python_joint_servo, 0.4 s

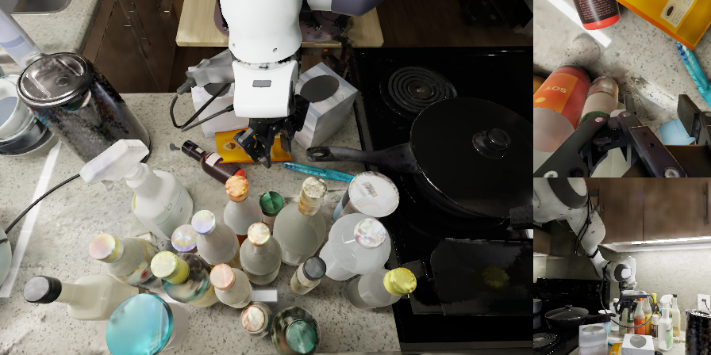R joints 15 25 -21 -108 22 137 -59, 664 -38 140, 13 8 -99, -66 75 -2, 45. Camera 936 -54 592, -45 0 -90, 0 100 0
arm.servo_j([0.262, 0.436, -0.372, -1.877, 0.376, 2.397, -1.028])
arm.gripper.move(0.045)

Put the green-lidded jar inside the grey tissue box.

arm.servo_j([0.329, 0.506, -0.436, -1.817, 0.405, 2.458, -0.635])
